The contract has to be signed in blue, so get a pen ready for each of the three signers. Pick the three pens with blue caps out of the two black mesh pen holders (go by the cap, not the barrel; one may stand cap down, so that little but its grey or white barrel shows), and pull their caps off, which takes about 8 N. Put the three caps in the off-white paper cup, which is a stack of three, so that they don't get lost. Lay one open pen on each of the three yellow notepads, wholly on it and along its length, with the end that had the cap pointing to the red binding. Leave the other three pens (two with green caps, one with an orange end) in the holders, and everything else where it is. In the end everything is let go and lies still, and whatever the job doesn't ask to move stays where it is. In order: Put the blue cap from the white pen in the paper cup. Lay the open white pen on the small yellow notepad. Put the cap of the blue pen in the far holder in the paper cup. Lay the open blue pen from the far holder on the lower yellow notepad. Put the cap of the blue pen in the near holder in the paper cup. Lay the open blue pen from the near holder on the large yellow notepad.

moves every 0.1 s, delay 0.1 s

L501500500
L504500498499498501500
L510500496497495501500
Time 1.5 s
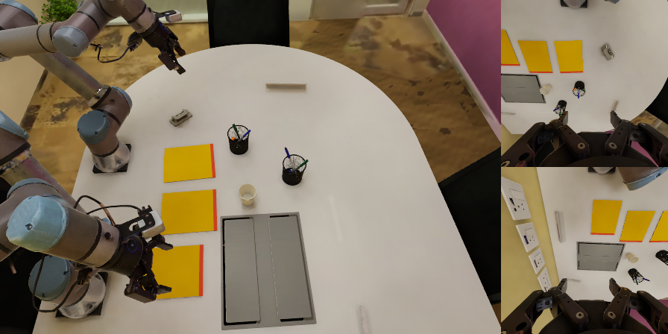C556 R463679304548587503490502599088 L446680477549587506489499599087

L517499494495491502500
L524499491493487503500
L531500488491483504500
L538501486489480504500
L545503483487476505500
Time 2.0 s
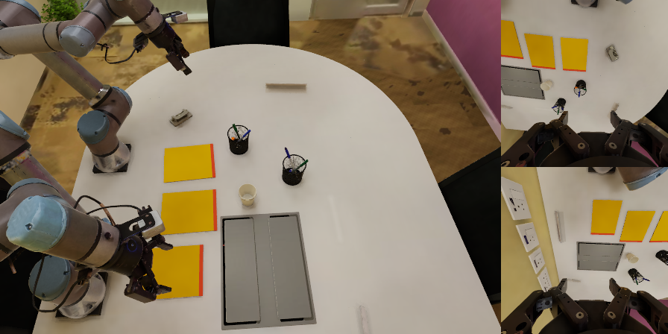C556 R463679304548587503490502599088 L452680476546589506479504598087

L552506481486473506500
L558509479485470506500
L564513477485467507500
L568518475484464508500
L572523474484462508500
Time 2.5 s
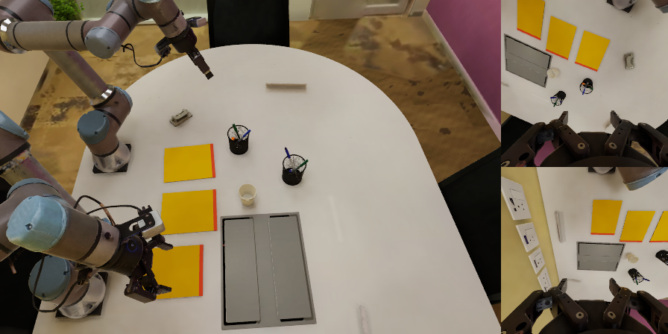C556 R463679304548587503490502599088 L468682470539592505451516586087

L575529473484460509500
L577535472485459509500
L578542472486458510500
L578548472487457510500
L578554472488456510500
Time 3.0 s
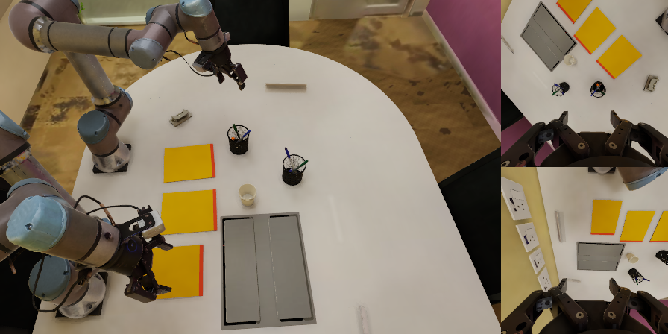C556 R463679304548587503490502599088 L490691462528596504420521556087

L576559472489456510500
L573563472490456510500
L569567473491457510500
L565569474492458510500
L560570476493460510500
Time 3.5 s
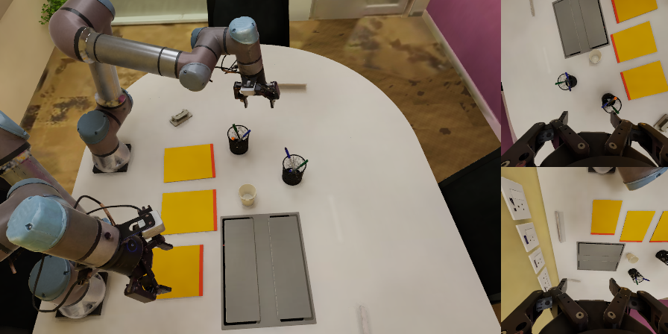C556 R463679304548587503490502599088 L513709454516599502402516511087

L555570477495462509500
L549569479496464509500
L543566482497467508500
L538561483497470507500
L532555486498474506500
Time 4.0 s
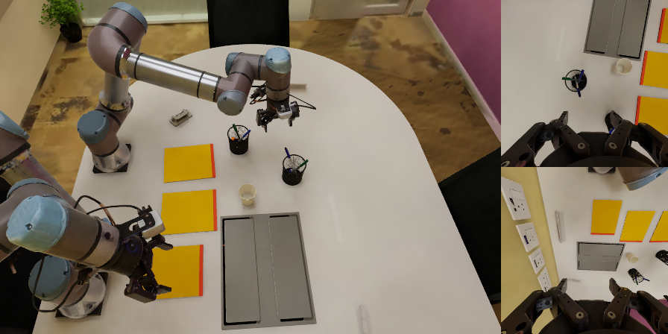C556 R463679304548587503490502599088 L529729448506600501404506472087

L526547488499478505500
L520538491499483504500
L514528493499488503500
L509518495499492502500
L506510497500495501500
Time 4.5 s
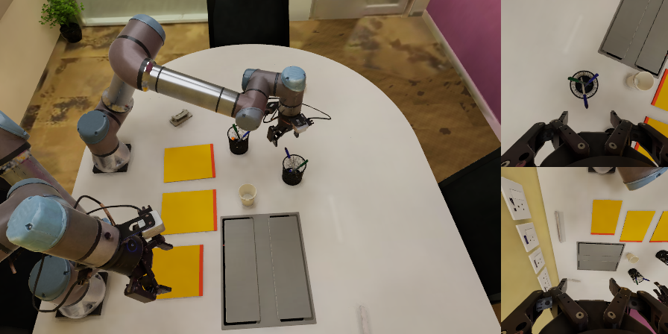C556 R463679304548587503490502599088 L536743445501600500412501452087

L504505498
L502503499
L501502500
hold
hold
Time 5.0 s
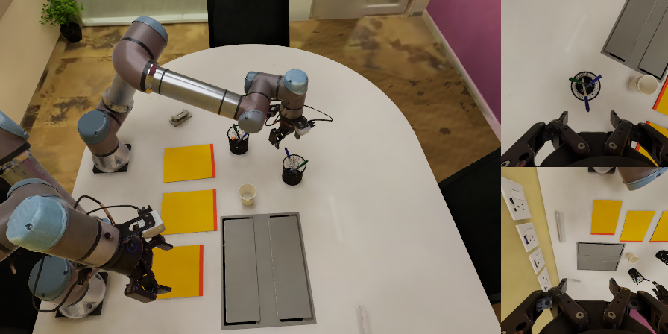C556 R463679304548587503490502599088 L537745445500600500414500449087

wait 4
L501506499500497500500
L502521498500489500500
L503536498500480500500
L502540498500478500500
L501533498500482500500
L500522499500488500500
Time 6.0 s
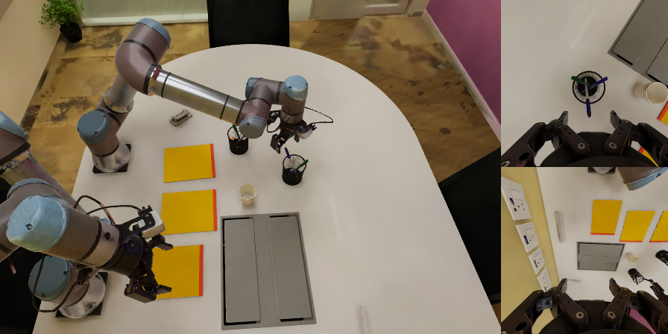C556 R463679304548587503490502599088 L538751444500600500421500438087

L500513499500494501500
L499507500500497501500
L499503500
hold
hold
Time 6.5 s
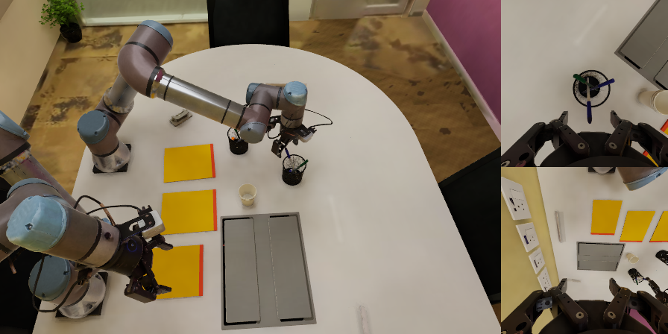C556 R463679304548587503490502599088 L538756444500600500426500432087

hold
hold
hold
hold
L501499500500500499460
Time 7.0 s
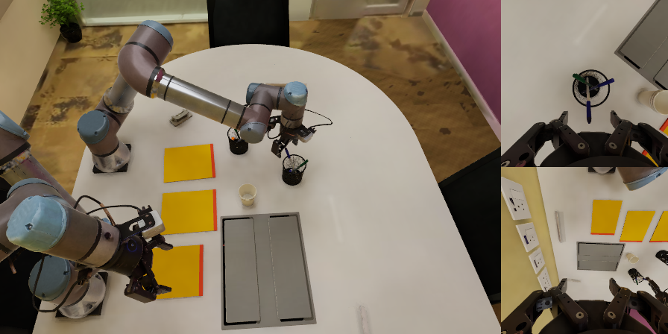C556 R463679304548587503490502599088 L538756444499600500426500432087

L501499500500500499460
L501500500500500499460
hold
L500500501500500500460
L499499500500500500460
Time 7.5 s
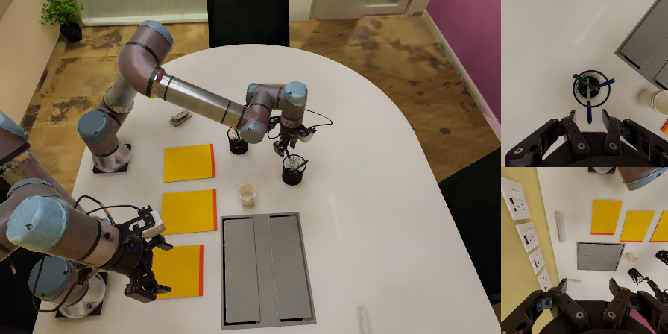C556 R463679304548587503490502599088 L538756444500600500426500432052

L499499500500500500460
L499499500500500500460
L500500500500500500465
L500500500500500500481
L500500500500500500490
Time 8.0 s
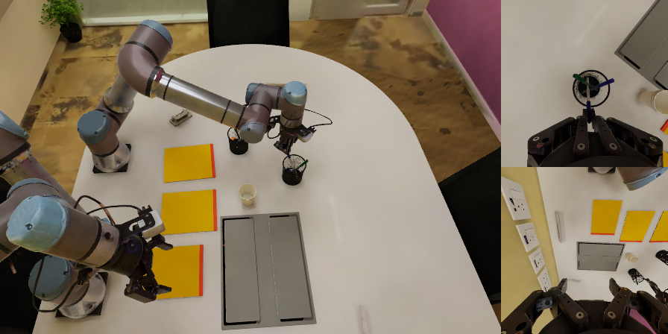C556 R463679304548587503490502599088 L538755444500600500426500432010

L500500500500500500490
L495479509500500500490
L480434528
L461391547
L464400544
L461404542
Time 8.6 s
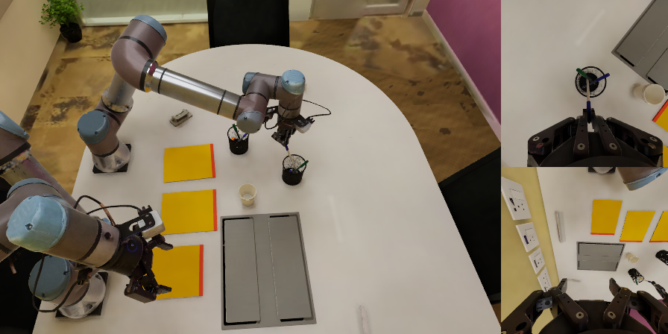C556 R463679304548587503490502599088 L534743449500600500426500432010

L472436529
L481459518
L489477510
L495489505
L498494503
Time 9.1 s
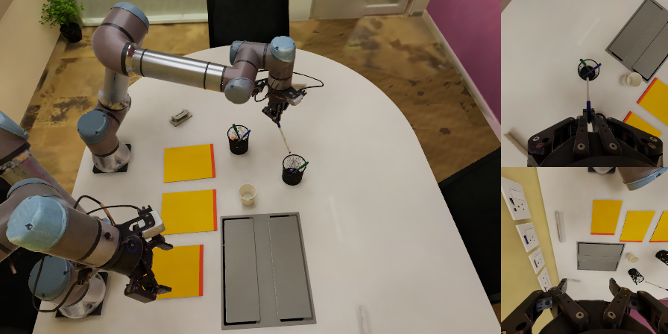C556 R463679304548587503490502599088 L526724457500600500426500432010

L499497502
L500498501
hold
hold
hold
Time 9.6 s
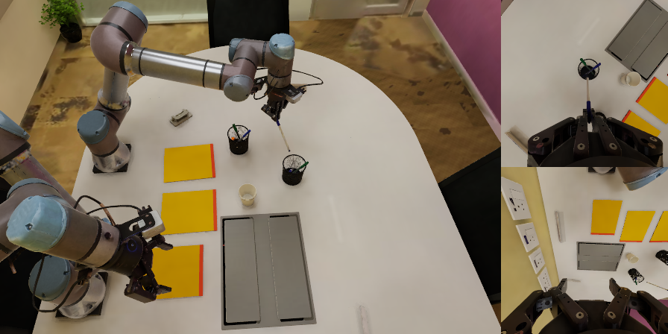C556 R463679304548587503490502599088 L525723458500600500426500432010

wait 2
L497501491497502499490
L489500469491507495490
L475498440482514490490
L458495413474522485490
L443491398469527482490
L435488400469529481490
L440489418474525483490
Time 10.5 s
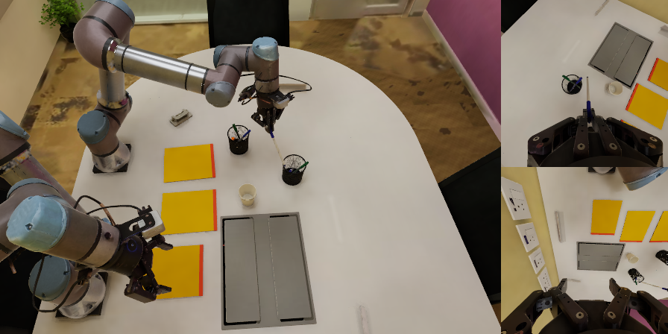C556 R463679304548587503490502599088 L518722439510598480417497445010

L455492444482518488490
L471495467489511492490
L484498483494506496490
L492499491497503498490
L496500496
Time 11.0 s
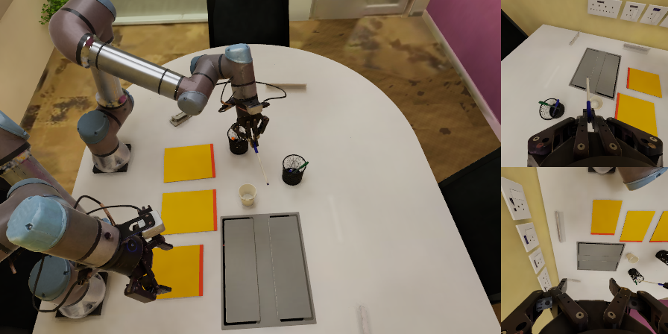C556 R463679304548587503490502599088 L506719423516590461408500461010

L498500498
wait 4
R501500501
R503500502502501500500
R508499504504503501500
R513498507507505502500
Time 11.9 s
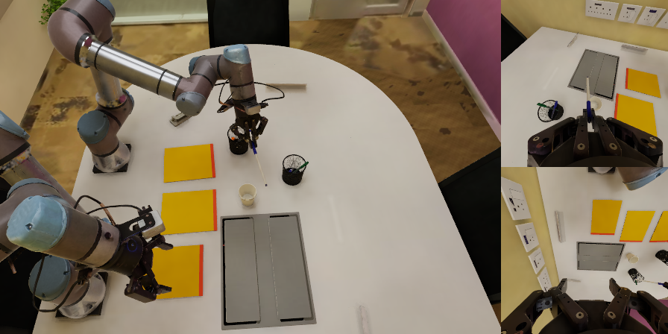C556 R463679305548587504490501599088 L505719422516590459407500462010

R519497511510507503500
R524498515513509504500
R530499520515511506500
R535500525517512507500
R540501530519514509500
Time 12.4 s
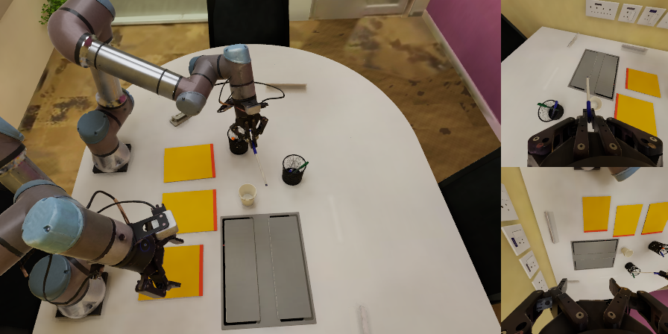C556 R469679308546588510498490600088 L505719422517590460408500462010

R544503535520516511500
R548506540521517513500
R551509546522519515500
R553512553521520517500
R554516559521521519500
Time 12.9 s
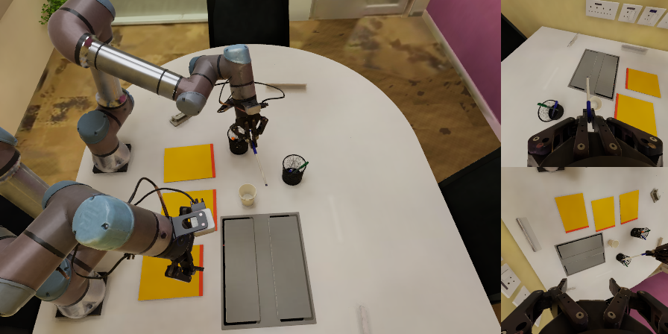C556 R482680319537590521517471594088 L505719422516590460408500462010

R554520566520522521500
R553525572519523523500
R551529578517523525500
R548533583515523526500
R545537587513523527500
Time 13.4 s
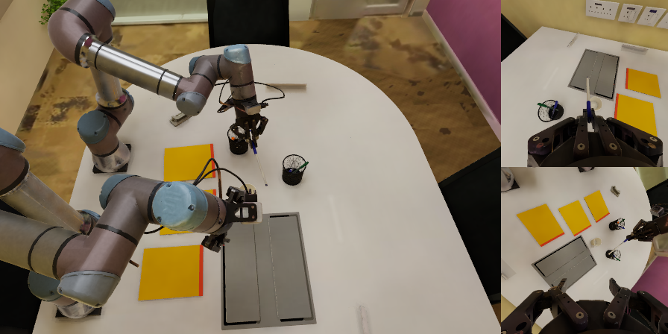C556 R498686339523592533545460580088 L505719422516590460408500462010

R540540591511522527500
R535543593509522527500
R529545594506521527500
R523546593504520526500
R518547591503519525500
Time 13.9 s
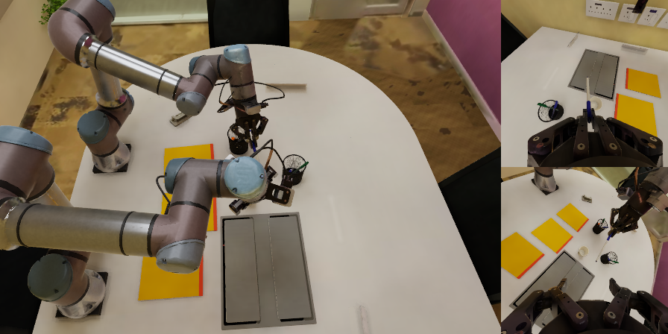C556 R509698366506592540572469562088 L505719422517590460408500462010

R512546587501518524500
R508544581500517522500
R504541574499515520500
R501537566498513518500
R499532556498511515500
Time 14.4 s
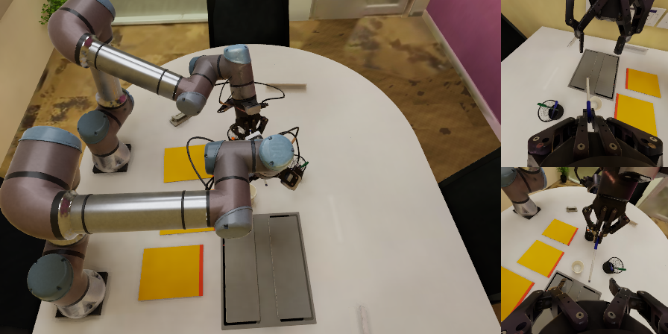C556 R512712391491591541588488547088 L505719422516590460408500462010

R498526545498509512500
R498519532499506508500
R499512521499504505500
R499507512500502503500
R500503506
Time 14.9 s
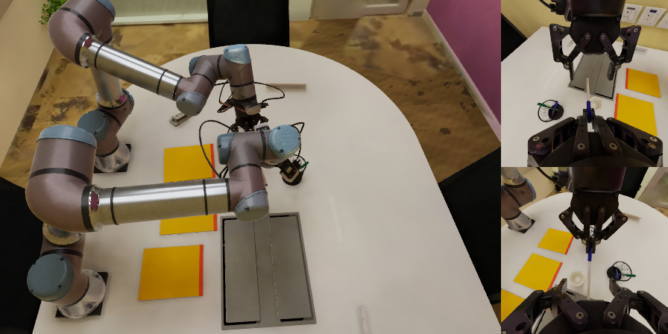C556 R512719404484590540592499539088 L505719422516590460408500462010

R500502503
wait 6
R500508504
R497525512
R496533516
R496531514
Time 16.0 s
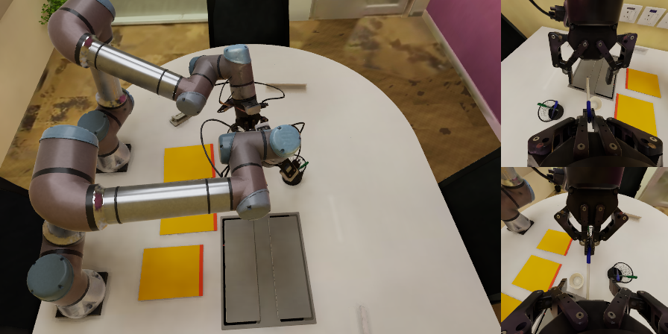C556 R512721406483590540592500538088 L505719422516590460408500462010

R497522510
R498513505
R499507502
R499504501
R499502500
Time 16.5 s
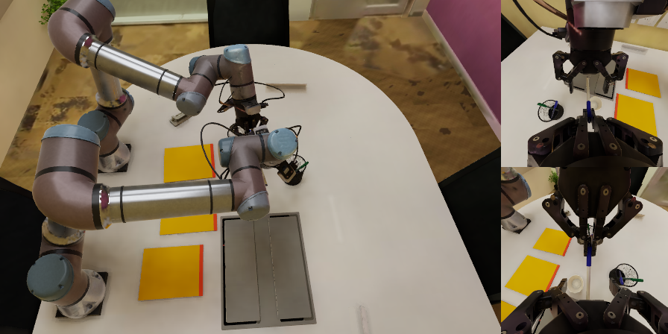C556 R511728409483590540592500538088 L505719422516590460408500462010

hold
hold
hold
hold
R500499500500500500460
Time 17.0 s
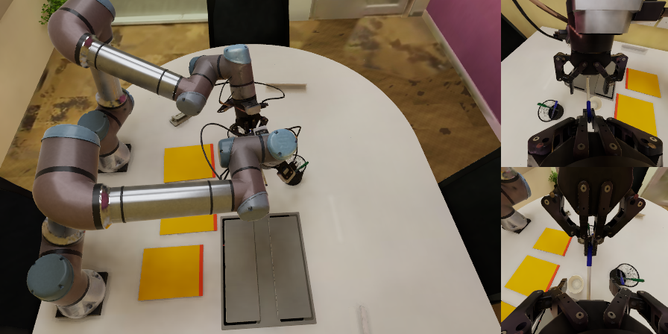C556 R511728409483590540592500538088 L505719422516590460408500462010

R500499500500500500460
R500499500500500500460
hold
R501499500500500500460
R501499500500500500460
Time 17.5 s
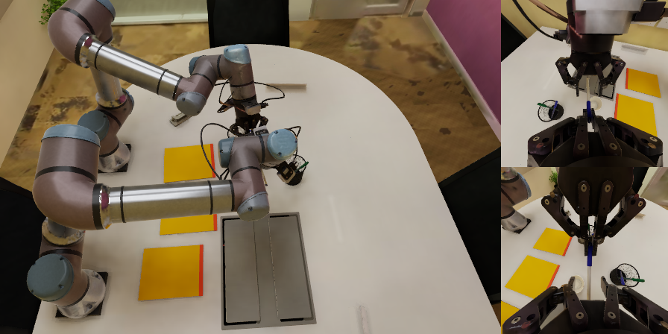C556 R510728409483590540592500538052 L505719422516590460408500462010

R501499500500500500460
R501500500500500500460
R500500500500500500466
R500501500500500500481
R500501500500500500492
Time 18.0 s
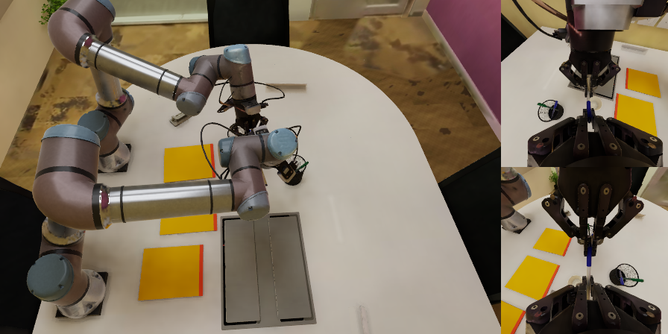C556 R511728409483590540592500538009 L505719422516590460408500462010

R500501500500500500493
R500501500500500500493
R500501500500500500493
R501502498 L499499502
R501503495 L498498504
R502504493 L497497506
R503505492 L497496507
R503505491 L497495507
R502504493 L497496507
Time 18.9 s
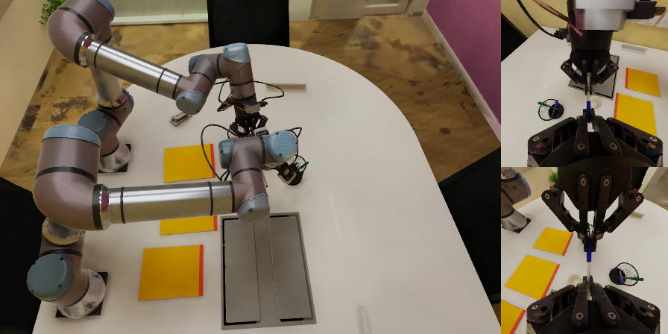C556 R511729408483590540592500538007 L504719423516590460408500462010

R502504493 L497496506
R502503494 L497496506
R502503494 L497497505
R502503494 L498497505
R502503495 L498498504
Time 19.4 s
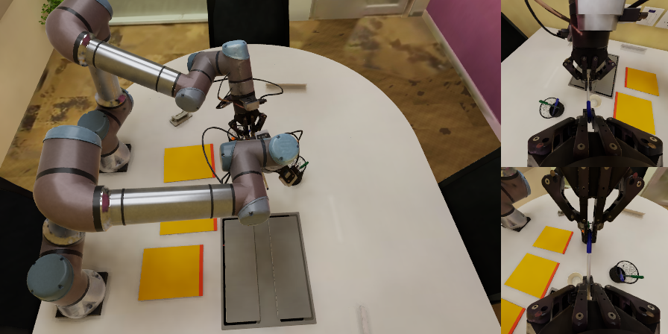C556 R512730406483590540592500538007 L504718425516590460408500462010

R502502495 L498498504
R501502495 L498498504
R501502495 L498498503
R501502495 L498498503
R501502496 L498498503
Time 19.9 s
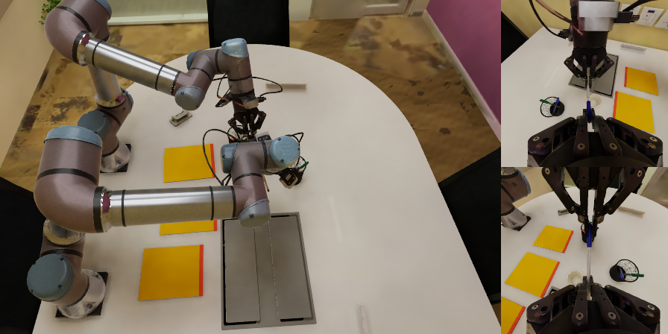C556 R512730405483590540592500538007 L503717426517590460408500462010

R502502496 L498498504
R502502496 L498498504
R502502496 L498498504
R502501496 L498498503
R501501496 L498498502
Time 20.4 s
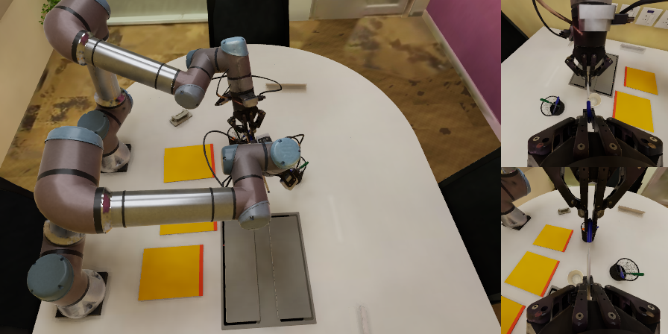C556 R513731404483590540592500538007 L503717427517590460408500462010

R501500497 L499499502
R500500498
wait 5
R499500498499501500493
R497502493498504501493
R494504484496508502493
R490507474495514503493
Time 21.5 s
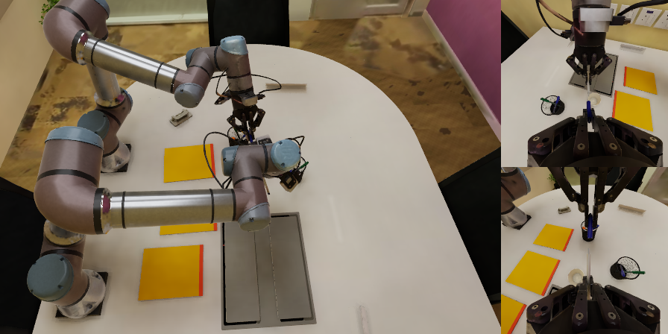C556 R513732403483590540593501537007 L503716428516590460408500462010

R484512463492520505493
R477516453491526506493
R470520444489532507493
R463524436487537508493
R456528431486542508493
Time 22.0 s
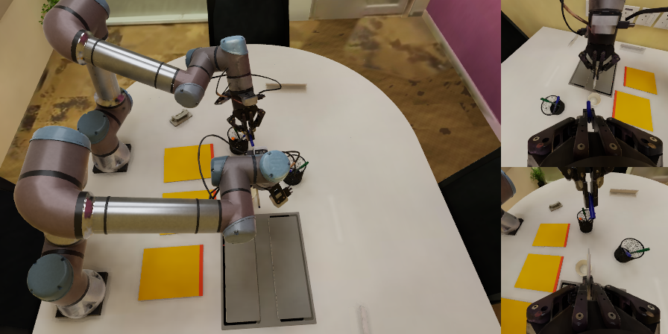C556 R507736391486592535598508516007 L503716428517590459408500462010

R449532427485545508493
R441535425485548508493
R434538424485551508493
R428541425485553508493
R424543427485554507493
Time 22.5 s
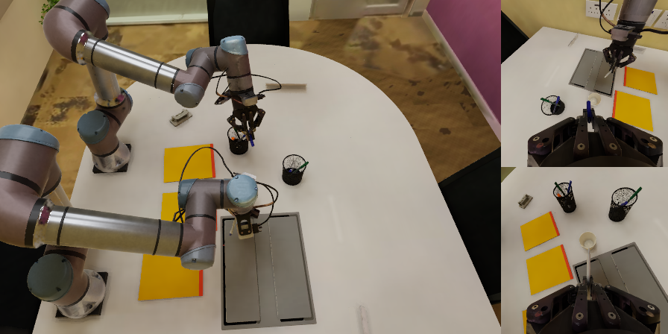C556 R492745368493596525593516468007 L503716428517590460408500462010

R420545431486554506493
R418545436486553505493
R418545442487552504493
R419544448488550503493
R422543455489547502493
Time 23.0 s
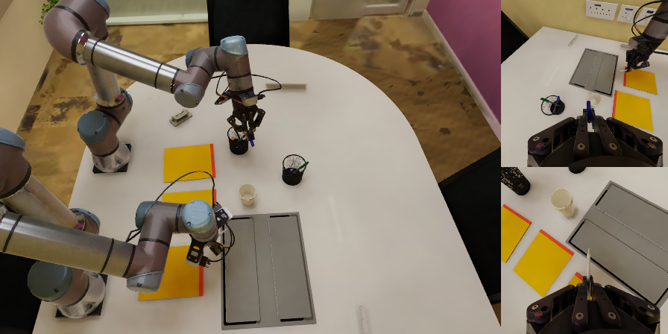C556 R468759347497599513560512421007 L503716428517590460408500462010

R428540461490543501493
R435536468491538501493
R444531474492532500493
R455525480494526500493
R467518486495519500493
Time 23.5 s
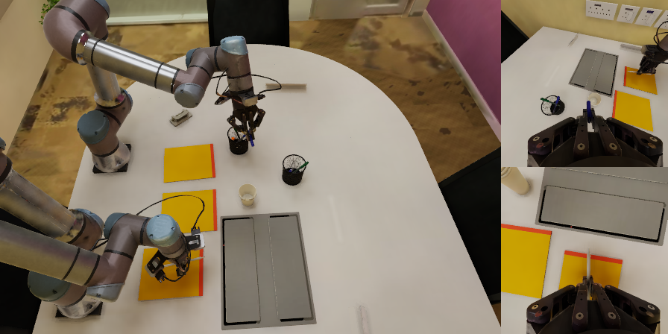C556 R448770335499600503521503402007 L503716428517590460408500462010

R479511491497512500493
R488506495498507500493
R494503498499503499493
R498501499
hold
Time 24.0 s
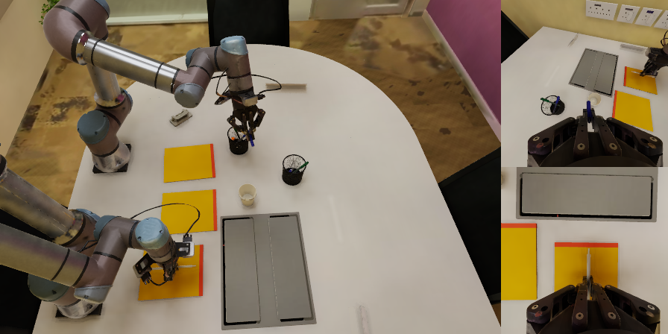C556 R441774332500600500509500400007 L503716428517590460408500462010

hold
hold
hold
hold
R501510500
R501528500
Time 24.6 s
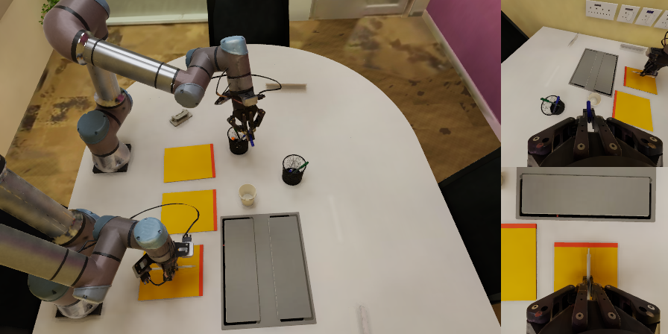C556 R441774332501600500509500400007 L503716428517590460408500462010

R500537500
R499533500
R499523500
R499513500
R499507501
